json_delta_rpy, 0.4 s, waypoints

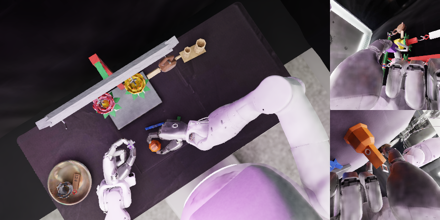R 342 96 63, -9 76 -64, -99 -10 1, 42, tips -55 -68 198, -51 -119 198, -27 -77 97, -7 -80 91, 11 -88 81. L 397 150 240, 10 -98 19, 99 7 -14, 12, tips -45 84 190, -45 105 190, -27 77 97, -6 80 92, 12 87 83. Camera 379 24 1045, 6 -5 -100, -58 -81 0

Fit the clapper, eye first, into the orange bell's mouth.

{"right": {"position": {"x": -0.8, "y": 3.8, "z": -2.2}, "rotation": {"roll": 0.0, "pitch": 0.0, "yaw": 0.1}, "grip": 0.32, "thumb": {"thumb_x": 1.7, "thumb_y": -3.2, "thumb_z": -0.7}, "index": {"index_x": 0.9, "index_y": 2.2, "index_z": -0.5}, "middle": {"middle_x": -0.1, "middle_y": -0.1, "middle_z": -0.1}, "ring": {"ring_x": 0.0, "ring_y": 0.0, "ring_z": 0.1}}, "left": {"position": {"x": 0.1, "y": 0.1, "z": 0.2}, "grip": 0.00, "thumb": {"thumb_x": 0.0, "thumb_y": -0.1, "thumb_z": 0.1}, "ring": {"ring_x": 0.0, "ring_y": 0.1, "ring_z": -0.1}}}
